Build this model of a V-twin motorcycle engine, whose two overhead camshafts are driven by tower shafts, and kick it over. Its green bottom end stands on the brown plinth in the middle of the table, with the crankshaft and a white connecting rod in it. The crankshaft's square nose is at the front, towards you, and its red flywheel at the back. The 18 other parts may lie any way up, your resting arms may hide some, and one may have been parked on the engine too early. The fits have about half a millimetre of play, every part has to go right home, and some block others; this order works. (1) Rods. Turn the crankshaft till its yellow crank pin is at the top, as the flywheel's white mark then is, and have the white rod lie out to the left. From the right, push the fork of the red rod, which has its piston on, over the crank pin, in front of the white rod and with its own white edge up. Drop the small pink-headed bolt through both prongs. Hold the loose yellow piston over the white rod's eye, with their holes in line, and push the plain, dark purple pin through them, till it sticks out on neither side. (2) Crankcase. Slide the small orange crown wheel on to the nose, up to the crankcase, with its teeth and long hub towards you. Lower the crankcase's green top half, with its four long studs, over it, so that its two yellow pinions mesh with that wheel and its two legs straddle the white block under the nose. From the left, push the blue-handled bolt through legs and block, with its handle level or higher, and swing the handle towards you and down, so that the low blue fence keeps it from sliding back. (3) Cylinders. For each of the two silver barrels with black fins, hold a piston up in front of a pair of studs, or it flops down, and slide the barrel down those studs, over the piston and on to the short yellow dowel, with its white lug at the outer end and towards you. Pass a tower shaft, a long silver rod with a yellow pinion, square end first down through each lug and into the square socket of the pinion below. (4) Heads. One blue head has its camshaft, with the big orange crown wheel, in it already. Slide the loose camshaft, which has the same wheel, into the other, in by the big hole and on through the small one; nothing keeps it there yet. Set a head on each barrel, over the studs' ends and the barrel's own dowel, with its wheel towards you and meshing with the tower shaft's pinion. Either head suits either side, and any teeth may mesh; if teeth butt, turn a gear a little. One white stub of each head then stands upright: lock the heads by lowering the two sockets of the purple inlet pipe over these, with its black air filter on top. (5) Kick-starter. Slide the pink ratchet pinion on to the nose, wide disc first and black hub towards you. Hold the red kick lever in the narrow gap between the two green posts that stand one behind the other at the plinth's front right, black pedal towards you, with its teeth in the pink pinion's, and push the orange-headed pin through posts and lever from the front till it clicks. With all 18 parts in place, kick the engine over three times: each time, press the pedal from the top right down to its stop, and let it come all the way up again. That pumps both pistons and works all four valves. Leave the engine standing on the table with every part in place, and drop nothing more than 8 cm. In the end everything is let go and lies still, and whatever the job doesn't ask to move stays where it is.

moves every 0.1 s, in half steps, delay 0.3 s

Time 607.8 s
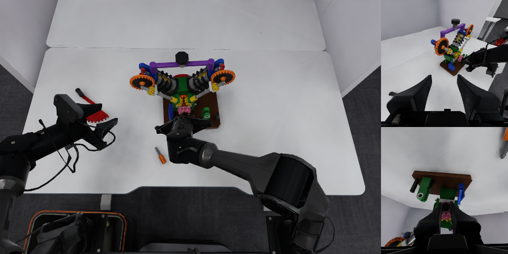C567 R500685336505575566401514491017 L449653325559548565574500433057

R498500506
R498500508
R498498510
R499498512
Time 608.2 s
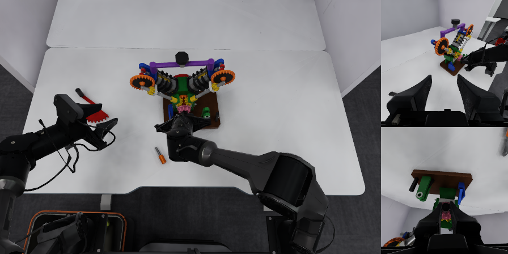C567 R500685337505575566401514491017 L449653325559548565574500433057

R499498512
R499500512
R501498512
R501498512
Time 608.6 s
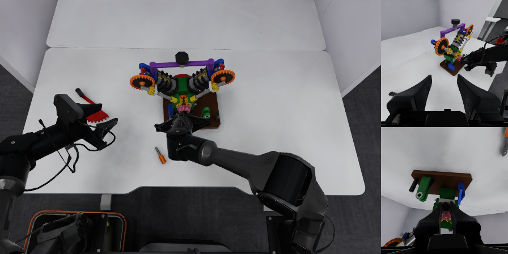C567 R500685337505575565401514491017 L449653325559548565574500433057

R501500512
R501498512
R501498512
R501498512
R500500506
R500500500500500500490
R500500500500500500523
R498500502500500500523
R500500502500500500517
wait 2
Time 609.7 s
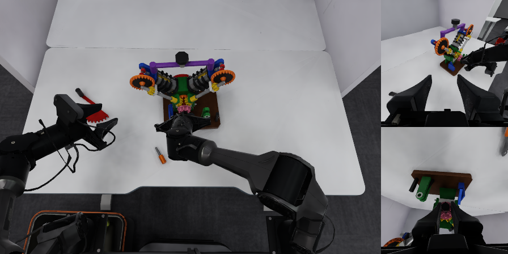C567 R500685337505575565401514491037 L449653325559548565574500433057

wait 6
R499486486 L485512515486490499500
R499472472 L471524529474480497500
R498464468498506504500 L458532542466472498500
R496462468496514510500 L452534546464470498500
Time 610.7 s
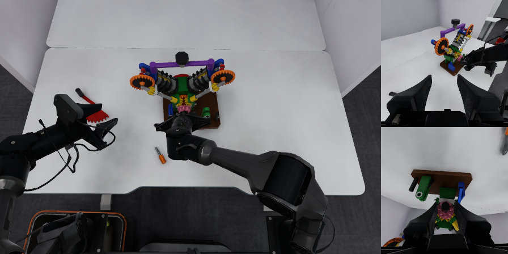C567 R500685337505575565401514491038 L449654325559549564574498433057

R499474478495524518500 L454534546464470498500
R499480486495534524500 L454536546464470498500
R501484488493540528500 L456536548464468500500
R505486488493542528500 L456538548464468500500
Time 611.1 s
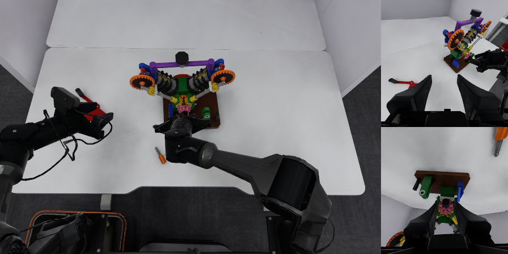C567 R500681334507576564401512496038 L442660331551561561583483447057

R509490486491542528500 L454540548464466500500
R509492486491542528500 L452542548466466500500
R511492485491544528500 L452544548466464502478
R513488485491544530500 L454542550468464504478
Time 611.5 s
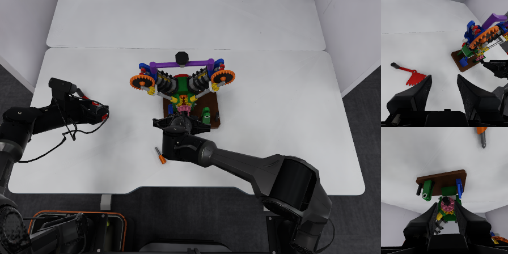C567 R500680332509579560401499516038 L436667339542573554590472467057

R513488483491544530500 L456544550468464504489
R513486483489544531500 L456544550470464503500
R513486481489546529500 L456546550470462503500
R513486481489546529500 L458548548470462505500
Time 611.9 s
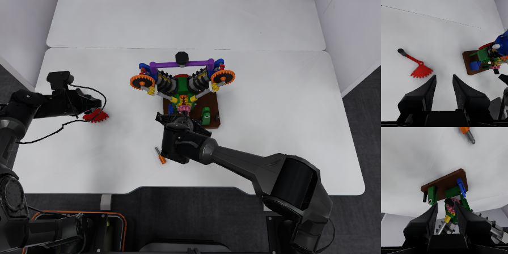C567 R502680330511583554408488537038 L429675346533583544594467492036

R513486479489546529500 L462548546472462505500
R513488479489544529500 L464550544472462505500
R513488479489544529500 L466550542472462507500
R513488479489544527500 L468552540472460507500
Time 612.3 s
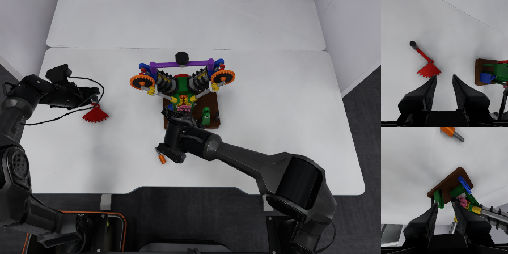C567 R505680328512588547422479559038 L421685353523591535593469519036

R513490477489546527500 L470552536474460509500
R513492475487546525500 L472550533476460509500
R513492475487546525500 L473544531476458509500
R511494475487544523500 L475536529478460509500
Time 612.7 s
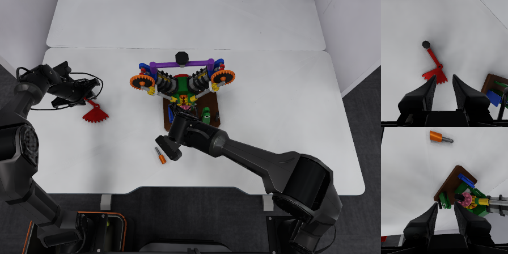C567 R506679326510591540440473576038 L416695360514596523587477544036

R509494482491532516500 L483522521486472509500
R507494480489532517500 L487514515486472509500
R509494478489536519500 L489508515482468509500
R509494476487542523500 L493500512480466509500
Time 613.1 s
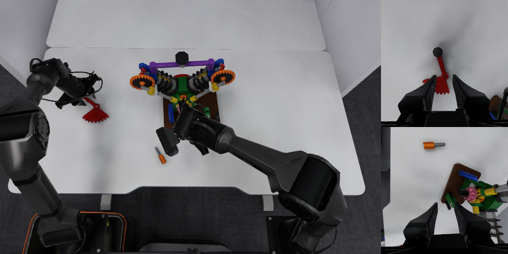C567 R508678323508594533462472588038 L412703363506599512575488565036

R509492476485546523500 L494492506480470509500
R507492478485546523500 L498490502488482509500
R507492478485546523500 L498490502496492506500
R505490476485546521500 L498492504
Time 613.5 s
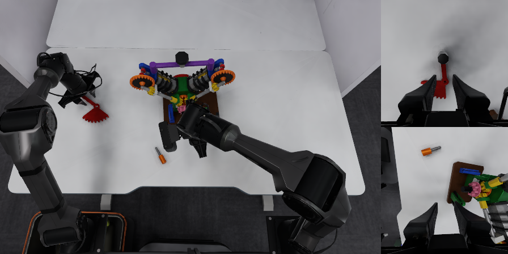C567 R509678321505596526482475595038 L411705365502600501563498578036

R505490476483546521500 L498492506
R503488476483546521500 L498492506
R503490478483546521500 L498492506
R501490482489532515500 L500492506
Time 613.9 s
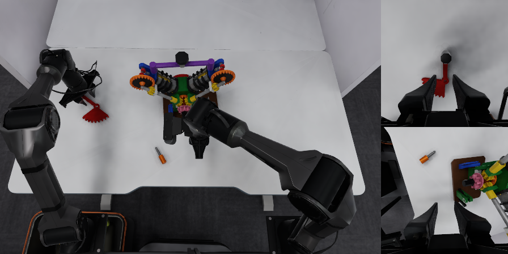C567 R510677319500598519508481598038 L411705364501600499559501580036

R501492486492518508500 L500494506
R500494490496508504500 L500496504
R500494492498506504500 L500496502
R500494492498504504500
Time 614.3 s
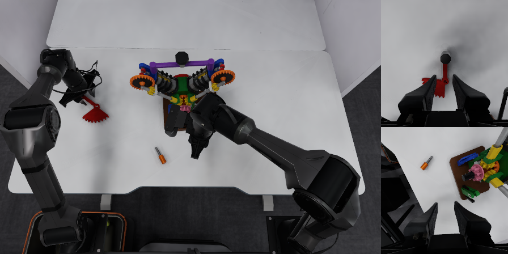C567 R511676317496599513526488596038 L411705365500600499560501580036

R500494492
R500496494
R500498496
hold
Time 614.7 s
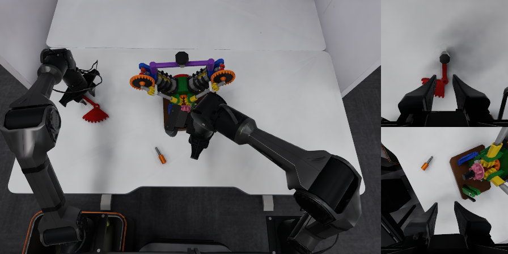C567 R511676316495599513528489595038 L410704365499600499560501580036

hold
hold
hold
hold
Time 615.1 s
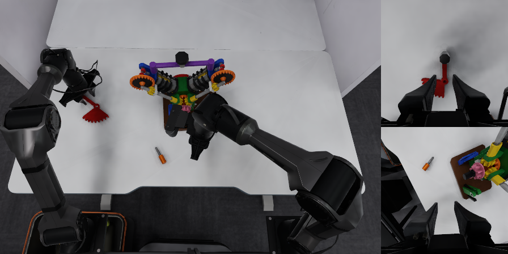C567 R511676315494599512529490595038 L410704365499600499560501580036

hold
L500512500
L498522502
L498528502
L498530500498498498500
L498532498
L498532496
L498530498
L496532498
L498534496
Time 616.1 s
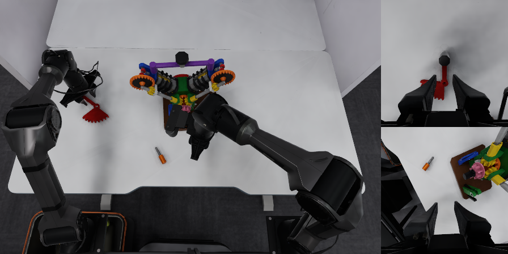C567 R511676315494599512529490595038 L410707365499600499560501580036

L498530494
L498524494
L498520494
L498518494
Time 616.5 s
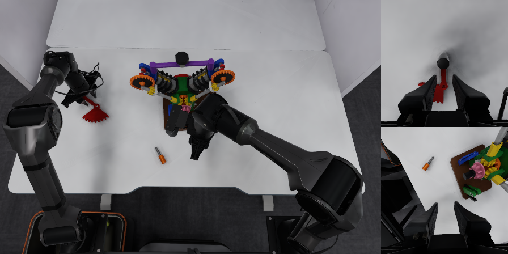C567 R511676315494599512529490595038 L410709366499600500560501580036

L498518494
L498518494
L498514494
L498508496
hold
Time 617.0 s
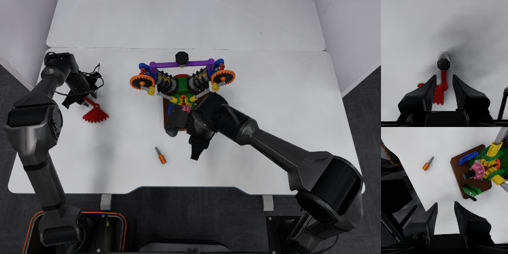C567 R511676315494599512529490595038 L410710366499600499560501580036

hold
L500500500500500500464
L500500500500500500464
L500500500500500500479
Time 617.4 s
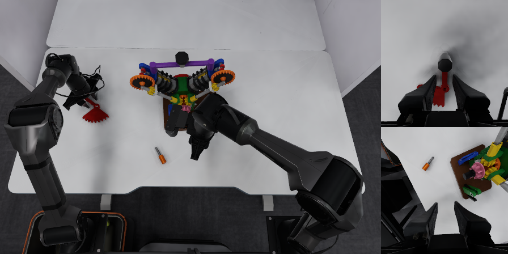C567 R511676315494599512529490595038 L410711365499600499560501580036

L500500500500500500489
L500500500500500500489
L500500500500500500489
hold
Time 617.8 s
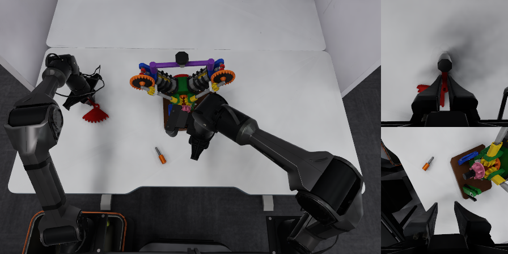C567 R511676315494599512529490595038 L410711365500600499560501580012

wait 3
R500498496496514504500
R502496490490528510500
R501494486487538515500
R499494486485542517500
R499492486485542517500 L500476500
R497492486485542517500 L502454500
R497492486487540517500 L512430493502512506490
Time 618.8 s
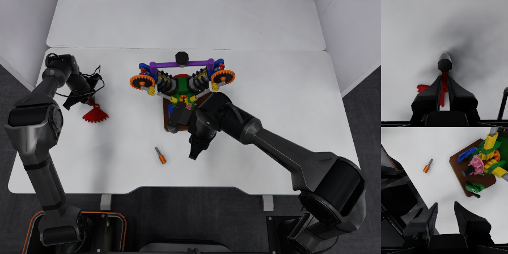C567 R511675314490599508545497589038 L410711365500600499560501580012

R495490488487540517500 L523408489507526512490
R494494494491530514500 L520420493509524512490
R494492496491530514500 L531434486505532514490
R494490494491534514500 L537444480503536516490
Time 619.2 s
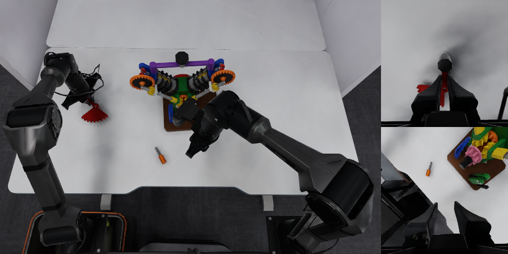C567 R512674311484599502564509577038 L411705364498600500562501578012

R494488492487538517500 L541444472501544518490
R492486492487542519500 L541442472503546520490
R492486494485542519500 L535442472503546520490
R490486496485542517500 L529444471503546522490
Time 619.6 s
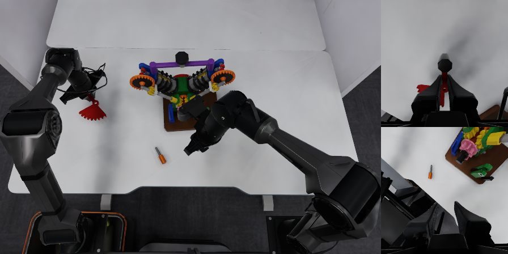C567 R512672309478597499576518563038 L417697362492600503575504566012

R490484496485542517500 L524442467505546522490
R492484496485542517500 L522438465507548524490
R492484498485542517500 L524434461509548524490
R492482500483542517500 L526432463513548523490
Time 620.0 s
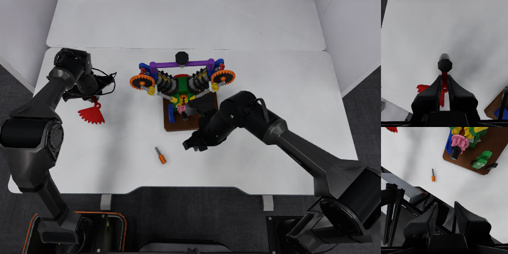C567 R511670307469595497586529542038 L423690356483598506588513545012

R492482500483542517500 L532430460517548523490
R492482500483542517500 L536432458519548521490
R492480502483542517500 L544436458521548519490
R492480504483540517500 L550440458521548519490
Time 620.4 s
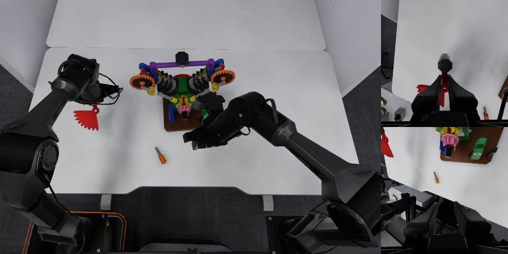C567 R511668306461592495590539518038 L427681348474595515595522522012

R492480504481540517500 L556446459521548517490
R494480504481540517500 L558452461523548515490
R494478504481540517500 L564458463523548511490
R494478506481540517500 L570464463522548509490
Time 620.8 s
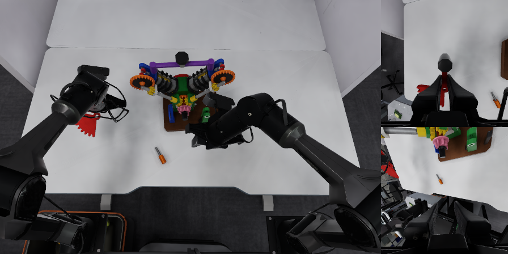C567 R510665306453588496588547492038 L435673339472591531595530499012

R494478508481540517500 L576470464522548507490
R494480508481540517500 L578474466522548507490
R496486508487528513500 L557478481518534503490
R496486508487528513500 L559480483518534501490
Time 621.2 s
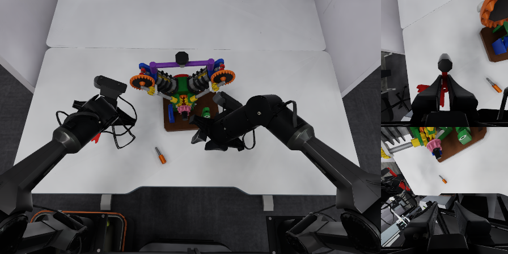C567 R510661306445583497580552468038 L446669331478586546590536477012

R496484508485530513500 L569482481518536501490
R496486506486526511500 L561484483514532501490
R496484508486526511500 L567484483514532501490
R498484508487528513500 L575484480514536499490
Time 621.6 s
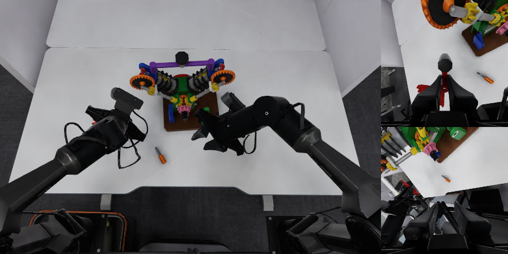C567 R510659306439579499570553451038 L457668326486582556583540461012

R498486508488524511500 L567486483514532499490
R498484508487526513500 L573486482514534499490
R498484510485528513500 L579486482514534499490
R498486508486526511500 L573488484512532499490
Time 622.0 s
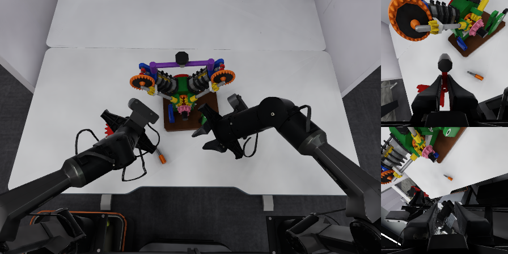C567 R510656307435576502559552438038 L467668322496579561574543449012

R498490508490520508500 L577490484510532500490
R498494508494512506500 L583492482510534500490
R498496508496508504500 L583490482512534497490
R498496506498506502500 L579486484512532495490
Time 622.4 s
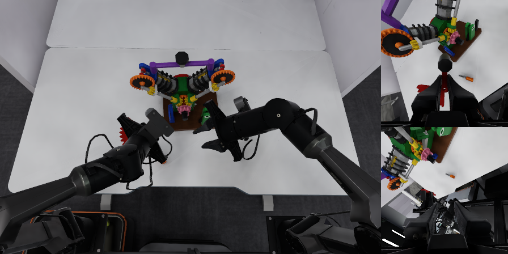C567 R510654307432573504548549427038 L478668318507577564565545439012

R498498506 L571482487512528495490
R498498506 L562482489510522496490
R498498506 L554480491508518496490
R498498504 L546478496508516496490
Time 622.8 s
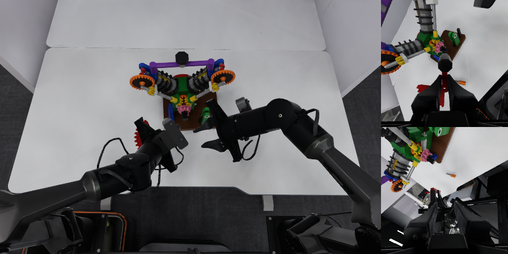C567 R510654307431572505545548425038 L489670314517575564553548430012

R498498504 L540478496508514496490
L538480496508514496490
L532480498508510496490
L530480499508510496490
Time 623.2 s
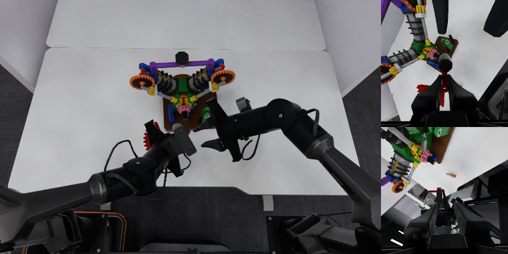C567 R510654308431572506544548424038 L494670312522574564549548427012

L530478499506510496490
L532478496506512496490
L530478497506510496490
L524480499506508496490
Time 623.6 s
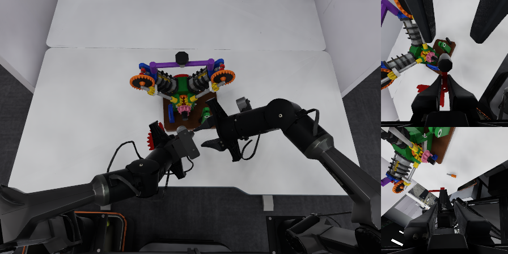C567 R510654308431572506544548424038 L496670311524573564545549426012

L520480501506506496490
L518480503506504496490
L516480503506504496490
L516480501506504496490
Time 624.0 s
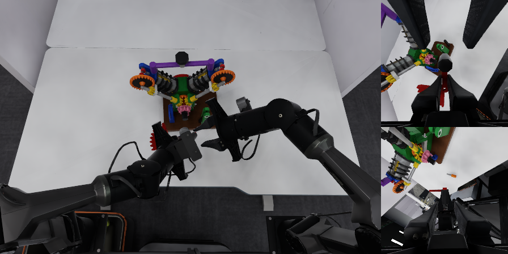C567 R510654308431572506544548424038 L498670311526573563544549425012

L514482501504504496490
L508488502
L504492502
hold
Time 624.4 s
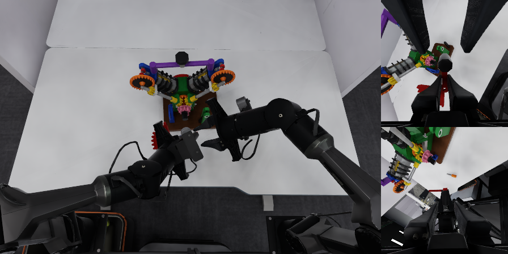C567 R510654308431572506544549424038 L499668311528572564543550425012

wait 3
R492510502
R484518503500500502500
R482524505
R484524501
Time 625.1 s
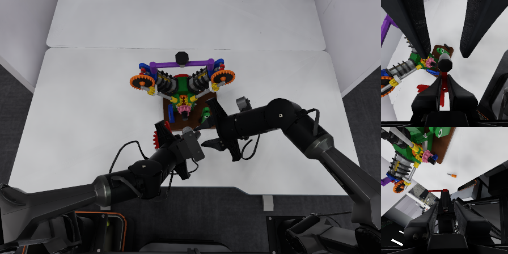C567 R510654308431572506544549424038 L500668311529571564543550425012

R488524497
R488524497
R488524497
R492522496
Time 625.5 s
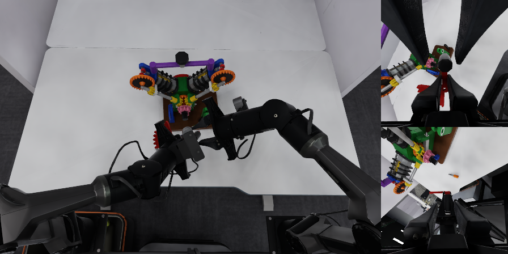C567 R507656310430571508542550424038 L500668311529571564543550425012

R492520494
R490522494
R492520494
R496516494
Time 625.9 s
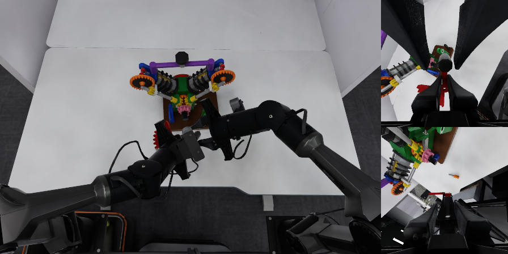C567 R506657310430571508542550424038 L500668311529571564543550425012

R498512494
R500512494
R500512494
R500512494
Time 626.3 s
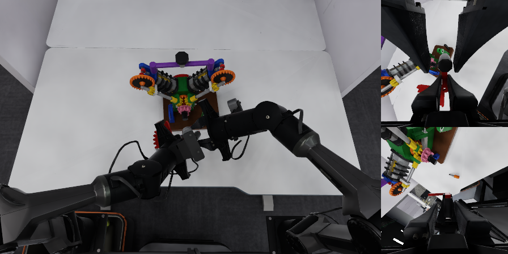C567 R504659310430571507542550424038 L500668311529571564543550425012

R500510494
R500506496
hold
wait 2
R500500500500500502462
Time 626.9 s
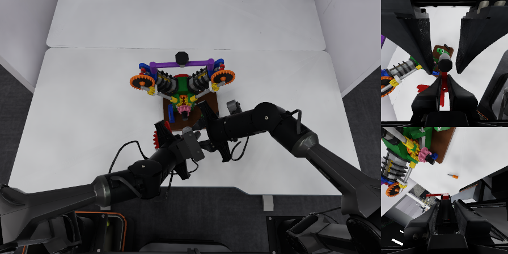C567 R504660309430571506543549424038 L500668311529571564543550425012

R500500500500500502462
R500500500500500502477
R500500500500500500483
R500500500500500500483
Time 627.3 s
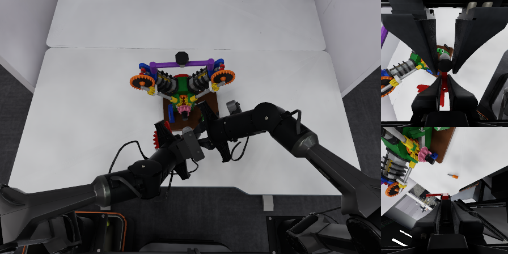C567 R504660309430571506543549424018 L500668311529571564543550425012

R500500500500500500483
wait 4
L500500500500500500514
L500500500500500500514
L500500500500500500511
R500494502 L498506498
R500492502 L498508498
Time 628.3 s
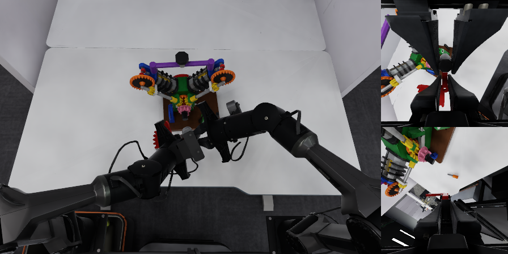C567 R504661309430571506543549424018 L500667311530571564543550425024

R500492502 L498506500
R500492502 L498506500
R500492502 L498506500
R498492500 L498506498
R500494500 L498506498
R500494500 L498506500
R500494502 L498506500
R500496500 L498504500
L498504500
hold
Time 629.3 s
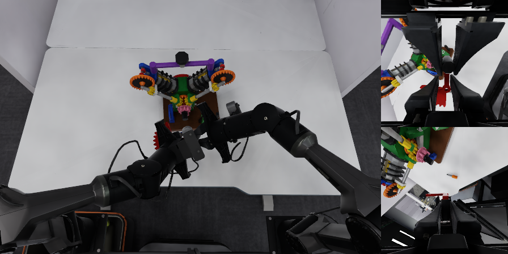C567 R504661309430571506543549424018 L500667311530571564543550425024

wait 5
L495486486
L489472475
L487466471500504506500
L485466473500506510500
L483480477503514522500
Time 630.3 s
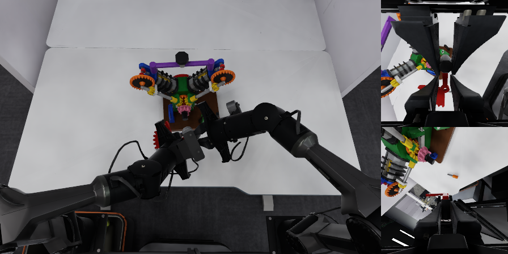C567 R504660309430571506543549424018 L500666310530571564542550424024

L485488479505522530500
L485502475506526536500
L482510469506528538500
L484518467506528538500
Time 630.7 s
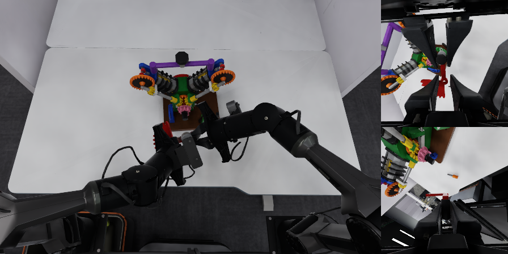C567 R504660309430571506543549425018 L497664305527573563531555422024

L482528465506528538500
L482542469504528540500
L485552473502528542500
L489556479502528544515
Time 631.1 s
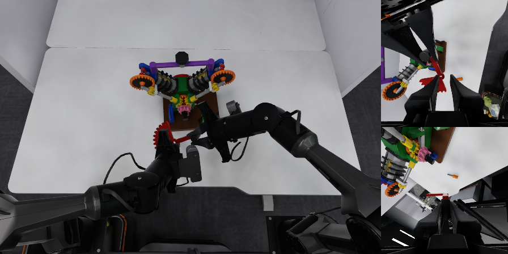C567 R504660309430571506543549425018 L496667300522576561506561421024

L491560482500526544515
L491566488498526544508
L490570492496526544500
L488572495494528544500
